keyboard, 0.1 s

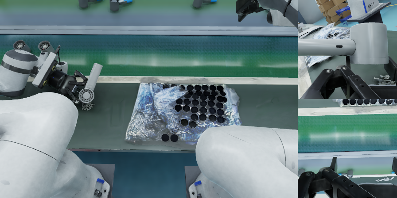R 276 321 464, -1 88 47, -100 -3 4, 88. L -248 660 460, 87 13 -47, -48 41 -78, 58. Camera 717, -1 83 56, 100 1 0

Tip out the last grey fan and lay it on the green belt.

L> x40
